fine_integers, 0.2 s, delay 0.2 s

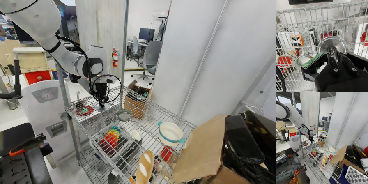R 656 204 69, 2 -1 -100, 0 100 -1, 17. Camera 374 -325 512, 66 57 -49, 70 -70 12
65649,20378,6903,-20,31166,-117,1711

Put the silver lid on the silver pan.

68903,16501,14782,45,31474,-36,0
